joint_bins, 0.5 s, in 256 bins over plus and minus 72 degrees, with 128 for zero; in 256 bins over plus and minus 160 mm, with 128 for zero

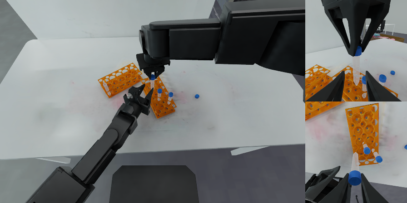R joints -74 7 97 -83 -95 -62 68, 562 19 217, 0 0 -100, 26 -97 0, 20. L joints 0 -13 -32 94 11 5 2, 530 38 179, 89 -46 -1, -46 -89 -1, 36. Torso joints 20. Base. Camera 221 24 623, 49 -1 -87, 0 -100 1

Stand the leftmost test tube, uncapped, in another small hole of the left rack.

128 128 128 128 128 128 128 0 136 133 127 121 128 128 126 85 128 128 128 128
